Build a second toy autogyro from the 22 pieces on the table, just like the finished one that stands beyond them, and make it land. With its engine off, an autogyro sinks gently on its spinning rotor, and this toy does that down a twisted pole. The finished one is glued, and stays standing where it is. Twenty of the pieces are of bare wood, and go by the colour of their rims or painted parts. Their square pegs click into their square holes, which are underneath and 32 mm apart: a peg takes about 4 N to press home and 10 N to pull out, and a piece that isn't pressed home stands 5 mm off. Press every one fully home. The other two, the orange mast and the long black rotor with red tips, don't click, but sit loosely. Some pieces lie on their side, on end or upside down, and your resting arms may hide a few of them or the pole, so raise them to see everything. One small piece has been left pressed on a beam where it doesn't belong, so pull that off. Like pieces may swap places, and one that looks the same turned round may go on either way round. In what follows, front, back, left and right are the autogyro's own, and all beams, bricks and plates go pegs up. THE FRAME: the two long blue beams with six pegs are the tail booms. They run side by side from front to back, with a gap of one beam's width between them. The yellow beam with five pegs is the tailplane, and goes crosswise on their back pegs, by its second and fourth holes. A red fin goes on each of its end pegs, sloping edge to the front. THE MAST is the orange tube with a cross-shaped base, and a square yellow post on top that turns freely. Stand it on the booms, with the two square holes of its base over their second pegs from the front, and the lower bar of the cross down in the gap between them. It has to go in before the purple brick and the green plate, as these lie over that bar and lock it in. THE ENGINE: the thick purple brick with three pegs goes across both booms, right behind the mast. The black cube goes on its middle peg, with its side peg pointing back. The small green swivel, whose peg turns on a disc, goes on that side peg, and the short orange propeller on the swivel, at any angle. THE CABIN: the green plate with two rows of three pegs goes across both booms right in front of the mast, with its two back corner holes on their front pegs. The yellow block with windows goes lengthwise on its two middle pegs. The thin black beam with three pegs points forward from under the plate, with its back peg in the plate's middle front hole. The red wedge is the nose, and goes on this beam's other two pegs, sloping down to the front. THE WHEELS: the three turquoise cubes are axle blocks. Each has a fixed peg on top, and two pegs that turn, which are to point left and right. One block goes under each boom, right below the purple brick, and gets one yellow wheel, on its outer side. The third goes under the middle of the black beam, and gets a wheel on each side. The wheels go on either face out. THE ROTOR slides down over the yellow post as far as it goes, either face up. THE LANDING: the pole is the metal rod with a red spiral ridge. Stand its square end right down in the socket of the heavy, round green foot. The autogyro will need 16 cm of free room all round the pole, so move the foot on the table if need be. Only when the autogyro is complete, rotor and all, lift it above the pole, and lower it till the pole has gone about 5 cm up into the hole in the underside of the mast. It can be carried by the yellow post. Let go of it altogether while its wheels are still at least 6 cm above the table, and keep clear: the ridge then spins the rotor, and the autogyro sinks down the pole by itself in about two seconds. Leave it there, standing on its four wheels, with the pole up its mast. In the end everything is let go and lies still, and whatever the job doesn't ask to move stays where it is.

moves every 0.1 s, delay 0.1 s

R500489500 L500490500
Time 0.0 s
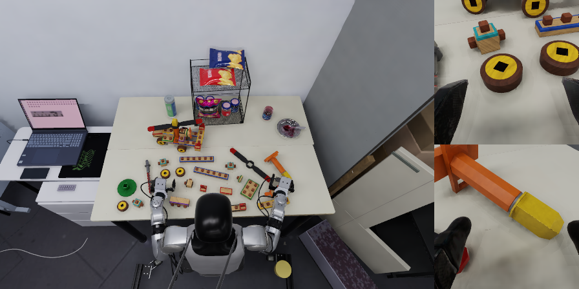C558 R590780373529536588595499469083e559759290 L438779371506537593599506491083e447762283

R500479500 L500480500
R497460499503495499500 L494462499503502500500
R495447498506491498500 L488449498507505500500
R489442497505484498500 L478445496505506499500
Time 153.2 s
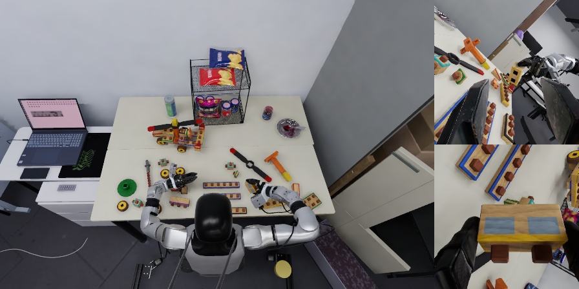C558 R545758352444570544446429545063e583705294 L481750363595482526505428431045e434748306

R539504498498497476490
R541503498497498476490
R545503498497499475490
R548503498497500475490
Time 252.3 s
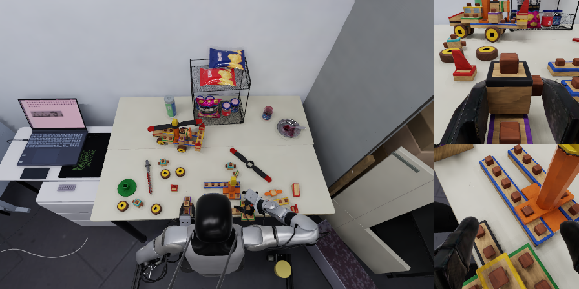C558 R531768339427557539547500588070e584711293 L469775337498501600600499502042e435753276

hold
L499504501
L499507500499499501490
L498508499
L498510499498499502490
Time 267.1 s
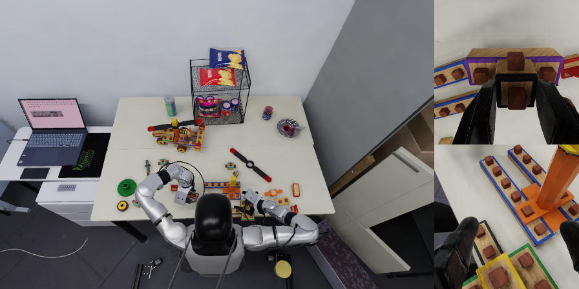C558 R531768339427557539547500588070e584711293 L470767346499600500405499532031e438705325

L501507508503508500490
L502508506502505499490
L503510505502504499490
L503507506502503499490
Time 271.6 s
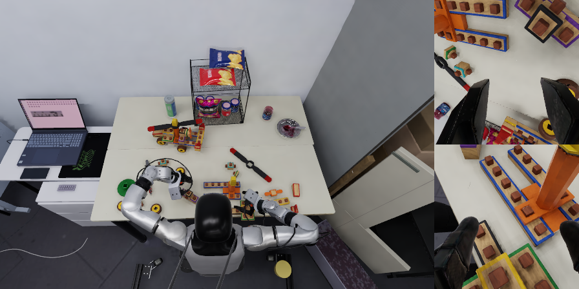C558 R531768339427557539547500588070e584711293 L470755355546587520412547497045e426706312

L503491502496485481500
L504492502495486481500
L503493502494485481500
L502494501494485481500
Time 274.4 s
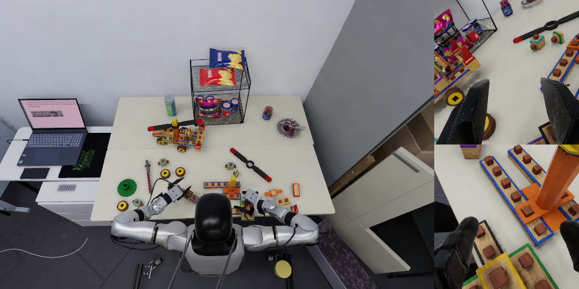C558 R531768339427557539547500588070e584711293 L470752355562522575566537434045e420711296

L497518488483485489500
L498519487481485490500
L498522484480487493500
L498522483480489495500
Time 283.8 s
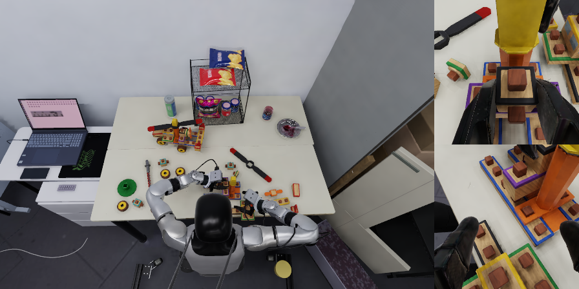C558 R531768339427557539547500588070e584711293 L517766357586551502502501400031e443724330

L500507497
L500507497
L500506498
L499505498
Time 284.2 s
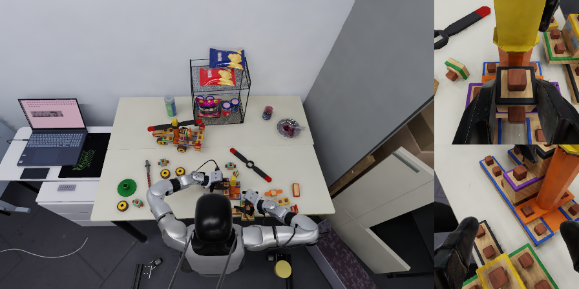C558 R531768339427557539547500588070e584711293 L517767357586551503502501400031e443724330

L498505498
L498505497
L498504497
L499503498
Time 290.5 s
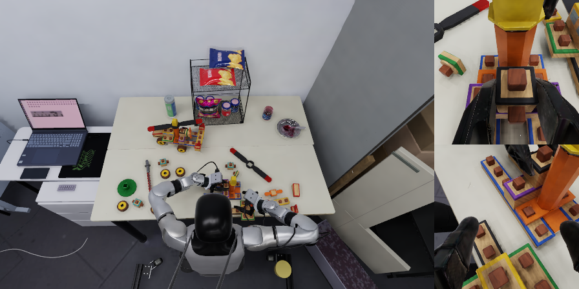C558 R531768339427557539547500588070e584711293 L518771357586550502502501400031e445727330

L495517495497499505490
L495517495497499505490
L494517495497499505490
L495517495497500505490
L495517495497500505490
L494517495496499506490
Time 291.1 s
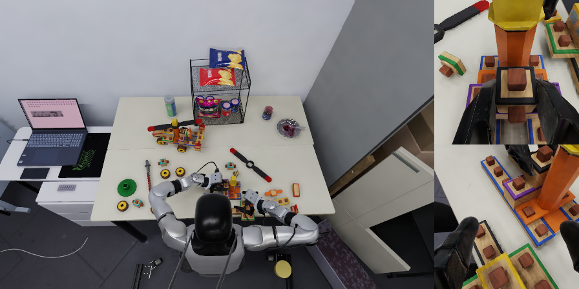C558 R531768339427557539547500588070e584711293 L518771357587550502502501400031e445728330

L494517495496499506490
L494517495496499506490
L494517495497499506490
L494517495497499506490
L494517495497499506490
L494517496497499506490
L494517496497499506490
R501492512503498493475 L496509497498499504490
R503484524506495486475 L498502497499500503490
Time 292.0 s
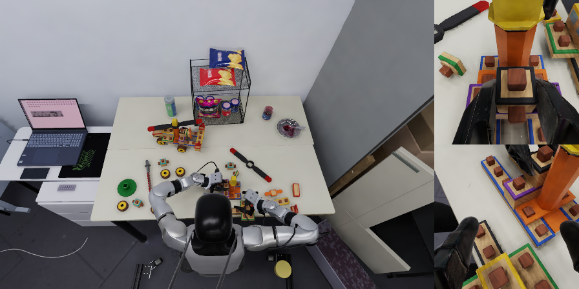C558 R531768340428557539547499588064e584711293 L518771357587550502502501400031e445728330

R505482524504494480487 L499499498
R508487518500495478500 L499496499499500501490
R509493508496497477500 L499498500499500501515
R509496502494498477500 L499498500500500500515
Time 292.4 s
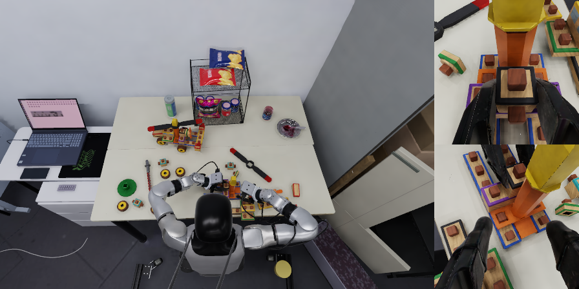C558 R532762348439569538538483591046e584709297 L517771357585552502502501400031e444727330

R509500494491497477500 L493490500500499500513
R510503490490497477500 L487481500
R512506487490497478500 L482471498
R512508485490497479500 L482467496
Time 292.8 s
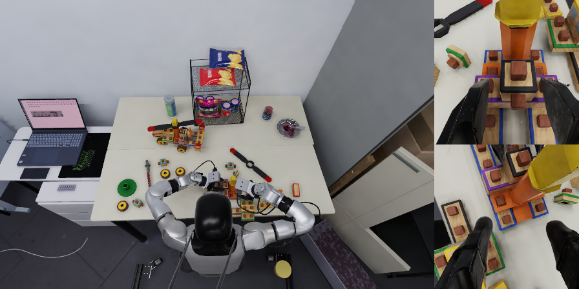C558 R533760347457585529528482594046e582712304 L513768358585553504504501400045e442724329

R510506488493498484500 L486473496
R509506487493496484500 L495485496
R509507484492494482500 L501493497
R507508482491491482500 L501496499
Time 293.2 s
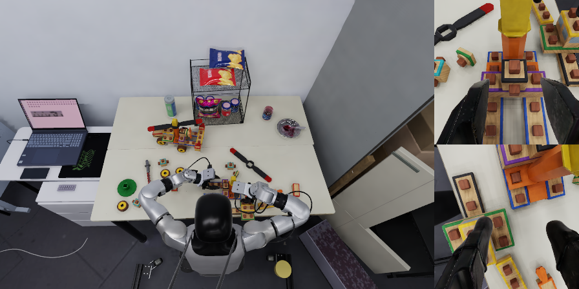C558 R535761342473595518519486597046e579712311 L508761357585553503503501400045e437719326

R509509481491492483500e488490519 L501496500
R508507485493494487500e490489513 L501496500
R505507486494495491500 L501496500
R503507487494495493500 L501497500
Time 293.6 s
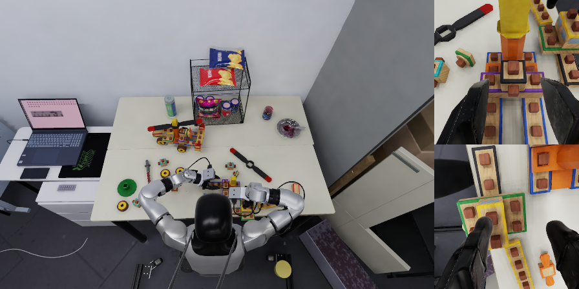C558 R537763336489599508507493600046e575710318 L508761357585552503503501400045e437719326

R502504491496496495500
R501503493496496495500
R501503493496496496500e494489505
R501502493497496496500e493487505
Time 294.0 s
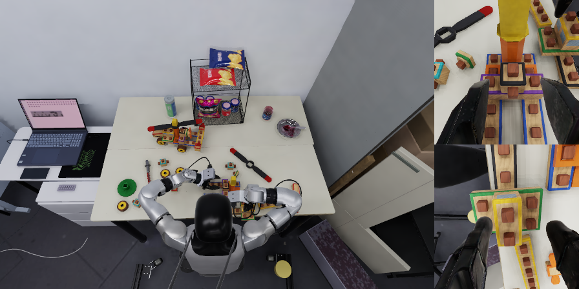C558 R537765332496600502500498600046e573710320 L509760357585552503503501400045e437719326

R501503493497497497500
R501504495497499498500
hold
R499499502
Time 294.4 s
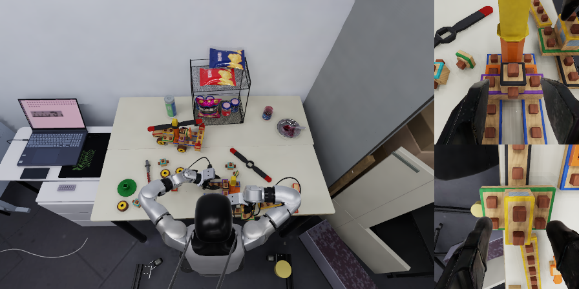C558 R538766330499600498497502600046e572707321 L509760357585552503503501400045e437719326

R499498503
R499499502
hold
hold
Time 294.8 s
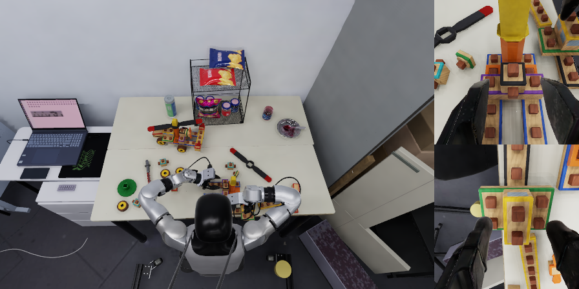C558 R538766330499600499497501600046e572707321 L509760357585552503503501400045e437719326

hold
hold
R499506500
R498512500
R499519500
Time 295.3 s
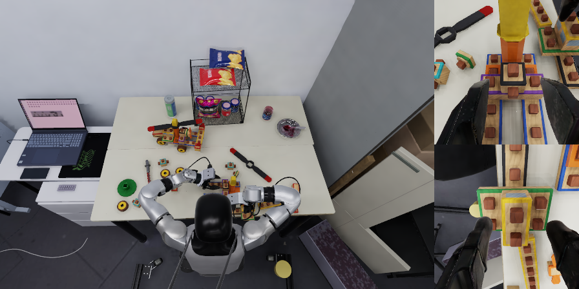C558 R537767331499600500497500600046e572708322 L509760357585552503503501400045e437719326

R500521500e497505504
R500520501e497502503
R500518500
R500514497
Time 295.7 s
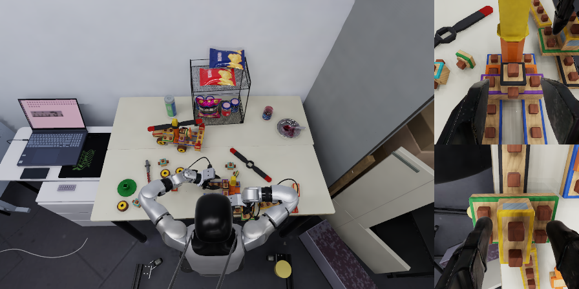C558 R537774331499600500497500600046e571710323 L509760357585552503503501400045e437719326

R500510499
R499505500
R499503500e498494502
Re498492501
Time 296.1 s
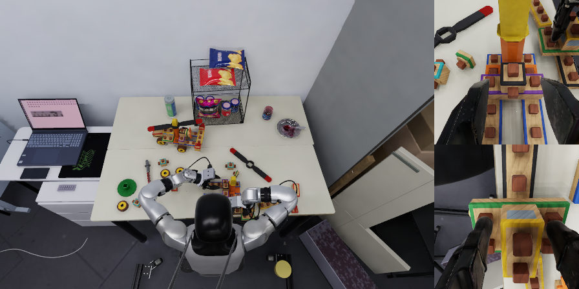C558 R537777331499600500497500600046e570712324 L509760357585552503503501400045e437719326

R500501498
R501502497499500500460
R500500499500500500460
R500500500500500500469
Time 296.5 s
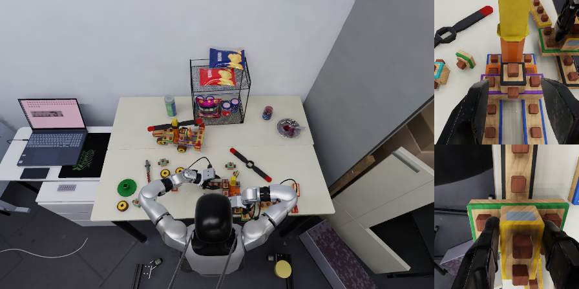C558 R537777331499600499497501600031e570710324 L509760357585552503503501400045e437719326

R500500500500500500470
R500500500500500500470
R500490500
R500480500
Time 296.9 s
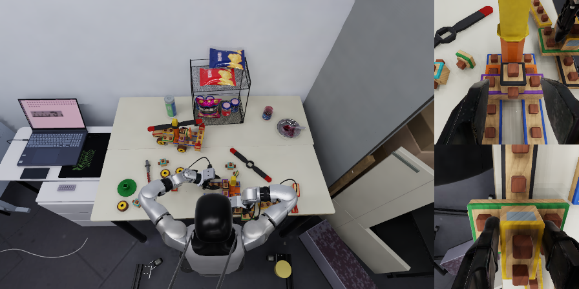C558 R537777331499600500497500600031e570709324 L509760357585552503503501400045e437719326

R500474495495504504490
R500474490491509509490
R499477490489511514490
R497479493491509517490
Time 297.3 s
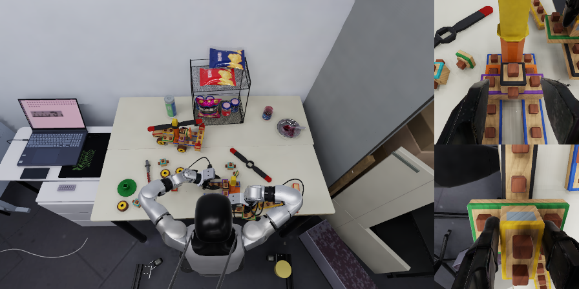C558 R538768329493600493505507600031e573704318 L509760357585552503503501400045e437719326

R498481499494503519490
R499482503496498521490
R500487505500489518490
R501490506502483514490
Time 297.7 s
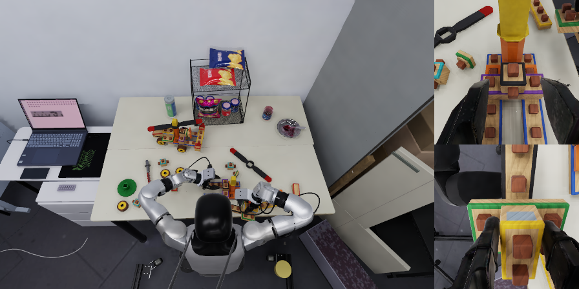C558 R538762328470594486508517598031e579702306 L509760357585552503503501400045e437719326

R501492506505479510490
R502494506505478508490
R503495505506478506490
R503496506506478504490
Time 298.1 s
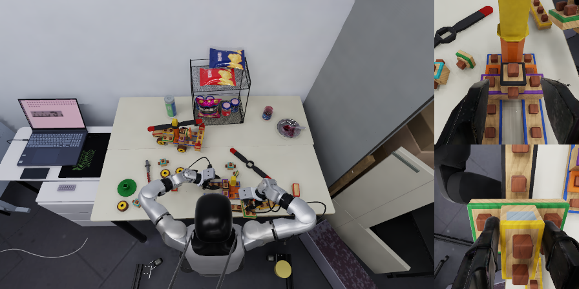C558 R539759330462591482484512598031e581702302 L509760357585552503503501400045e437719326

R503497506507478503490
R504498506507478503490
R503498505507478502490
R503498505507478502490
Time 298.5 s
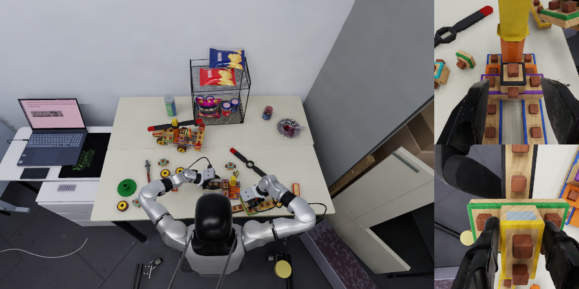C558 R540758332463591479459504591031e581703303 L509760357585552503503501400045e437719326

R503499506507478502490
R504499507508478501490
R503499508509478501490
R503499509509478501490
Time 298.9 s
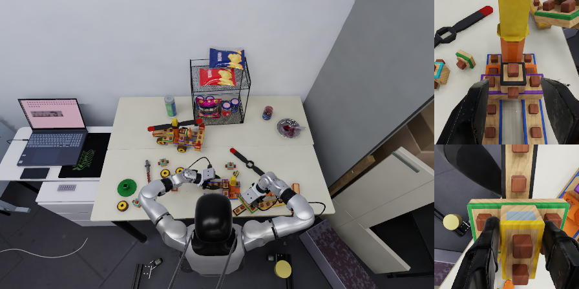C558 R541759333467592478436496577031e580704306 L509760357585552503503501400045e437719326

R503499509509478501490
R504499510509479501490
R504499510509479501490
R504500511509479501490
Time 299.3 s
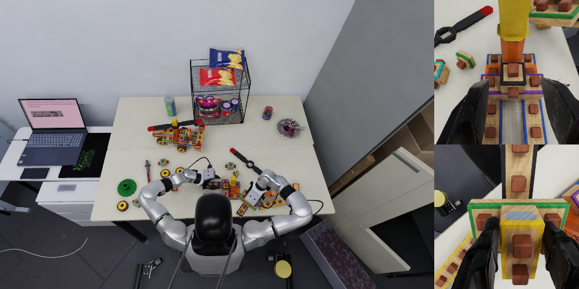C558 R542759336472594479419489557031e579705309 L509760357585552503503501400045e437719326

R504501512510479501490
R505501513510479501490
R505501514511479501490
R505502516511480500490e493501512
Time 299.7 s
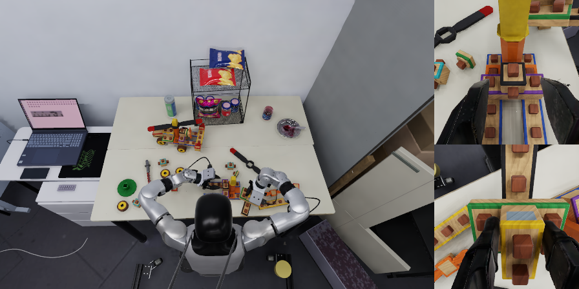C558 R544760340477596482407484533031e578707312 L509760357585552503503501400045e437719326

R505504518511480500490e492502514
R507506519511480500490
R510512526511481498490
R511514534512482497490
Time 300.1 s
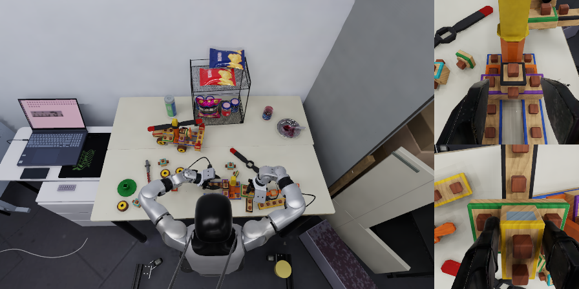C558 R546762346481597489402481506031e575709317 L509760357585552503503501400045e437719326

R508508526509489498490
R511508524506499495490
R509509525504505493490
R507512526504506493490
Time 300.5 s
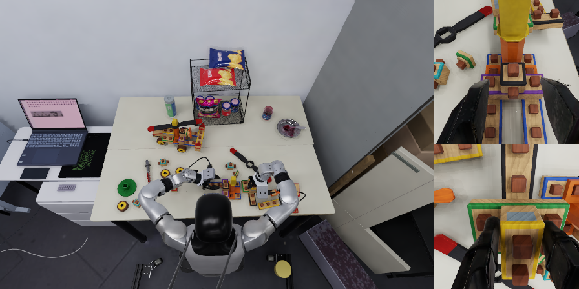C558 R548767355487599495401486493031e571714323 L509760357585552503503501400045e437719326

R508509521503506494490
R506509515503503495490
R504510510502501496490
R502509507502500497490
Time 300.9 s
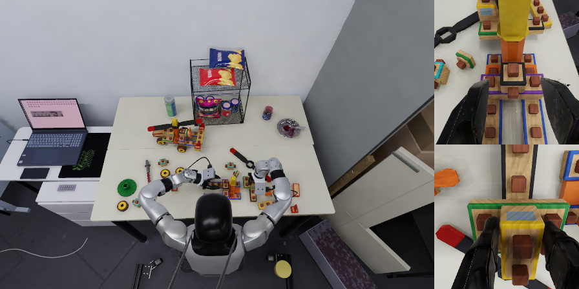C558 R550772361494600498400494497031e567717327 L509760357585552503503501400045e437719326

R501507506501500497490
R501506506501501497490e495497504
R500506506e495496504
R502506506502500497490
